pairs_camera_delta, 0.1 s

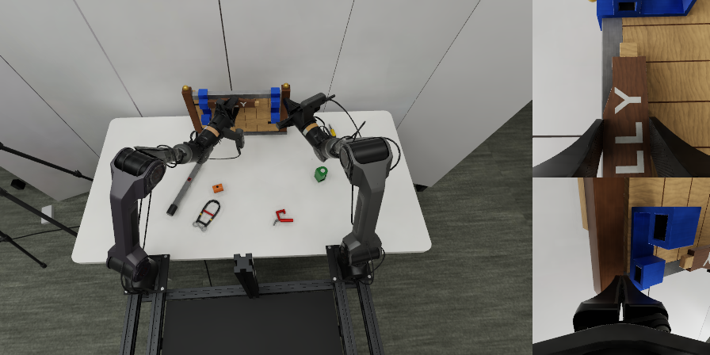R 70 -257 959, -51 -76 40, -86 45 -24, 0. L -106 -248 961, 48 -78 41, 0 46 89, 38. Camera 936, 0 -47 -88

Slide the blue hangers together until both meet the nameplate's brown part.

R: position x=+0 y=+0 z=+0 | L: position x=-11 y=-2 z=+2 rotation rx=-0.3 ry=-0.2 rz=-0.8 grip=-38
